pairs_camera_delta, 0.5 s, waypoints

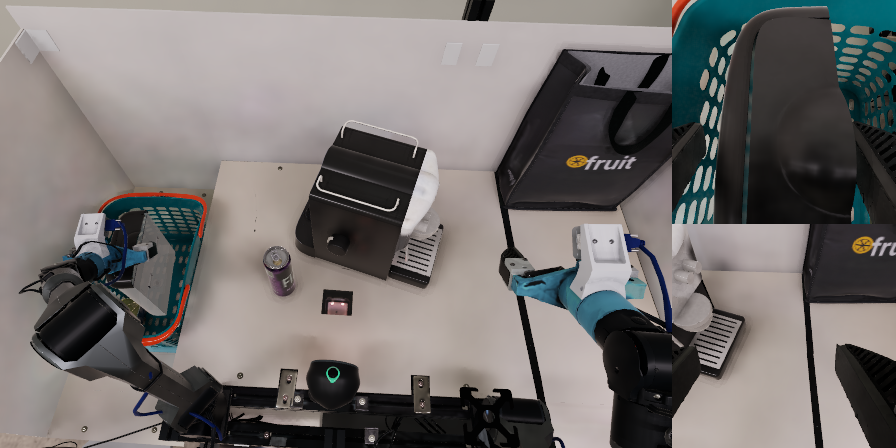R 330 51 644, 6 -36 93, 100 1 -6, 93. L -488 57 961, -4 -19 98, 100 -4 4, 92. Camera 1072, 1 -51 -86

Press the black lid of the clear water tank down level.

R: position x=+0 y=+0 z=+0 rotation rx=+0.0 ry=+0.1 rz=+0.0 | L: position x=+2 y=+11 z=+17 rotation rx=-0.9 ry=+0.5 rz=-0.2 grip=+1
